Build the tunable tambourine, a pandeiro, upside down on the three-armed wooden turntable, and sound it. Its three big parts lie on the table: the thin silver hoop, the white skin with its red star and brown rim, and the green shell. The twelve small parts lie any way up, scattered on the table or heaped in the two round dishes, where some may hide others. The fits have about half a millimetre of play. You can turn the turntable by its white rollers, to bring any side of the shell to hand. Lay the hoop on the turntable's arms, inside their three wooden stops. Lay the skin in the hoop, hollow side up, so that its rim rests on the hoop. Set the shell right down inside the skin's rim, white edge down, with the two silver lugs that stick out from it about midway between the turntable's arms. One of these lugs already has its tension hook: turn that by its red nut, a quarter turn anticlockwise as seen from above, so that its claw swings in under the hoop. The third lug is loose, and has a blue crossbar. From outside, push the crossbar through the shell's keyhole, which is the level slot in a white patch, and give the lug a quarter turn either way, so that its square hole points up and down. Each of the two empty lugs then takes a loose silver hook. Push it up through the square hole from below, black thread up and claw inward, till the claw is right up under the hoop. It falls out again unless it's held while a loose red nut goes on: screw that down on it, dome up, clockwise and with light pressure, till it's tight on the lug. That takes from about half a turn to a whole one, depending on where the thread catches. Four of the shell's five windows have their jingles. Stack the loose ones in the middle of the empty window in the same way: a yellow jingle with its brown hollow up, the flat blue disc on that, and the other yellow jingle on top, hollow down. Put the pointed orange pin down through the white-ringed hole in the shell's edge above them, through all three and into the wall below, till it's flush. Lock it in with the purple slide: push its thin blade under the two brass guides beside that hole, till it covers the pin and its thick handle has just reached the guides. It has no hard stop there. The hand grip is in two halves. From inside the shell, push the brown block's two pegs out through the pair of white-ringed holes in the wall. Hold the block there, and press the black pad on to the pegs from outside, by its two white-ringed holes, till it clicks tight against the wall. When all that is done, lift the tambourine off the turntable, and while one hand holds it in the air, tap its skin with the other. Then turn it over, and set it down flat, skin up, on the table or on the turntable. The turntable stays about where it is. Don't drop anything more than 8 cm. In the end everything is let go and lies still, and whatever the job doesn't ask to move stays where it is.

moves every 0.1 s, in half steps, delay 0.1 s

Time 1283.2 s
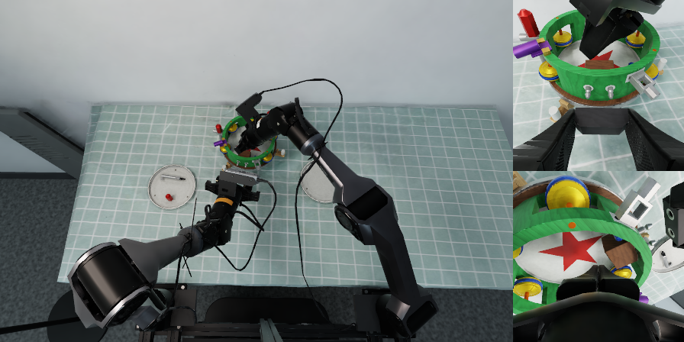C568 R486689351452586515437478425000 L484689328519552583597499478046

hold
R502496499
R502492499
R502492499
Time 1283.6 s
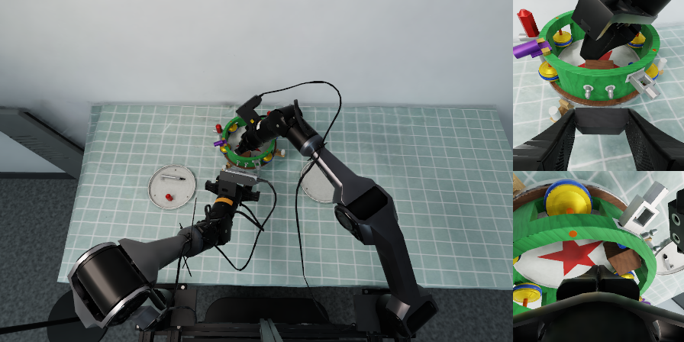C568 R486691351452586515437478425000 L484689328520552583597500477046

R502492499
R501492502
R501492502
R501494502
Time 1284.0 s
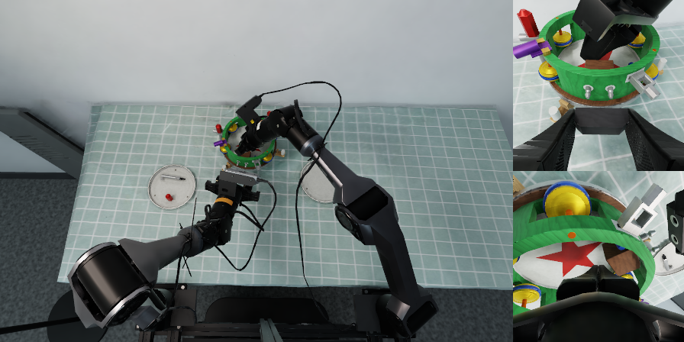C568 R486691351452586515438478425000 L484689328520552583597500477046

R501494502
R501496502
hold
hold
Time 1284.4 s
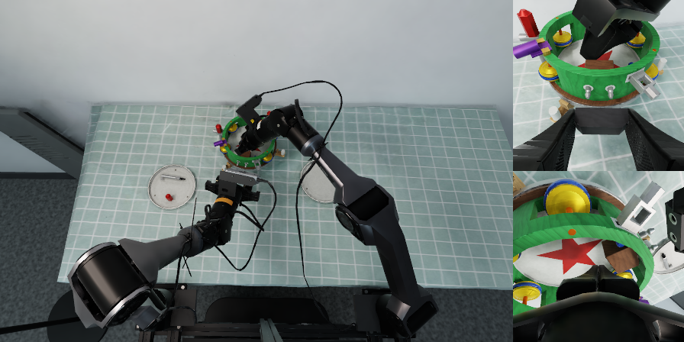C568 R486690351451586515438478425000 L484689328520552583597500477046

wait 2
R498500497 L501500502
R496500493499498498500 L500500504
R495500491 L501500506
R495500491 L501500506
R495502491 L501500506
R497500490 L501502506
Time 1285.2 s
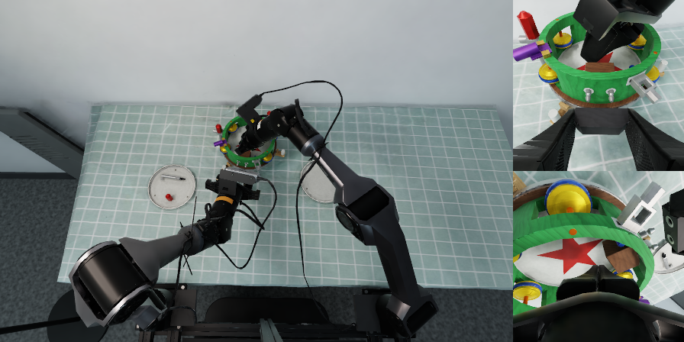C568 R486690351451586515438478425000 L484689329519552583597499478046

R497502490 L501502506
R497502490 L500500504
R496504489 L500500504
R496506489 L501500506
